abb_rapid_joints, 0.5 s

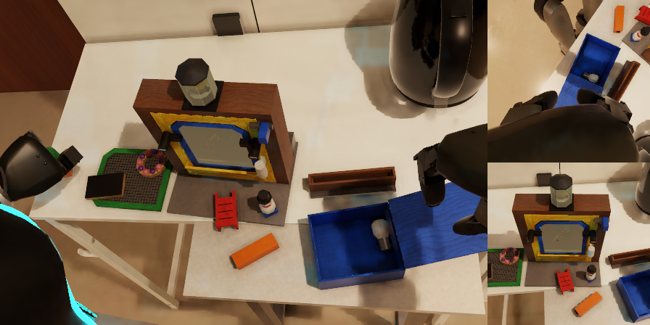R joints -10 -90 9 13 7 -36 29, 253 -268 188, -25 26 -93, 75 66 -2, 26, tips -30 66 127, -26 99 122, -56 44 54. L joints -41 76 -93 27 41 14 57, 315 338 62, 56 40 -72, 58 -82 1, 25, tips 7 69 130, 3 101 134, 43 41 59. Camera 22 -196 708, 44 27 -86, 21 -96 -20
T_ROB_R: MoveAbsJ [-9.5,-89.6,9.1,12.6,7.1,-36.2,29.1], vmax, fine, tool0;
T_ROB_R: g_MoveTo 26.2;
T_ROB_R: Set_thumb [-30.0,65.9,126.8];
T_ROB_R: Set_index [-26.5,99.4,121.7];
T_ROB_R: Set_middle [-56.1,44.4,54.2];
T_ROB_L: MoveAbsJ [-41.1,75.9,-92.8,26.7,40.8,14.2,56.9], vmax, fine, tool0;
T_ROB_L: g_MoveTo 25.2;
T_ROB_L: Set_thumb [6.8,69.3,130.4];
T_ROB_L: Set_index [3.2,100.8,133.5];
T_ROB_L: Set_middle [43.0,41.0,58.7];

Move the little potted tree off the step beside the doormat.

T_ROB_R: g_MoveTo 33.7;
T_ROB_R: Set_thumb [-30.0,66.3,126.7];
T_ROB_R: Set_index [-26.3,98.8,121.6];
T_ROB_R: Set_middle [-56.0,44.4,53.8];
T_ROB_L: MoveAbsJ [-38.9,71.1,-92.7,35.5,39.1,13.4,59.6], vmax, fine, tool0;
T_ROB_L: g_MoveTo 0.0;
